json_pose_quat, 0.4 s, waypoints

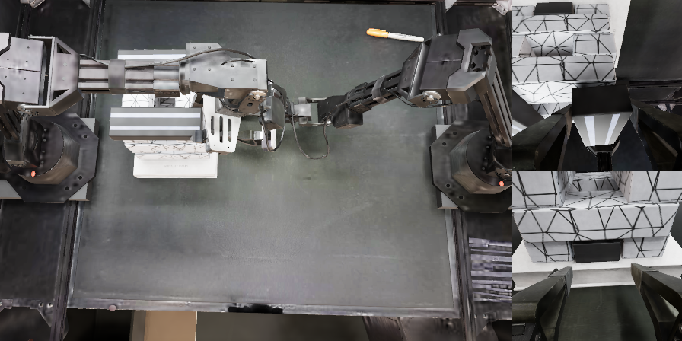R 90 82 54, -3 98 -17, 100 3 0, 61. L 25 122 212, -1 51 -86, -100 -4 -2, 54. Camera -230 6 941, 23 1 -97, 2 -100 -1
{"right": {"position": [0.090, 0.082, 0.054], "rotation": [0.461, -0.535, -0.548, -0.447], "gripper": 0.061}, "left": {"position": [0.025, 0.122, 0.212], "rotation": [0.189, -0.698, 0.666, 0.185], "gripper": 0.054}}

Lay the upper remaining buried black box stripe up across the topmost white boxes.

{"right": {"position": [0.088, 0.086, 0.054], "rotation": [0.462, -0.535, -0.549, -0.447], "gripper": 0.062}, "left": {"position": [0.025, 0.122, 0.206], "rotation": [0.188, -0.697, 0.667, 0.185], "gripper": 0.043}}
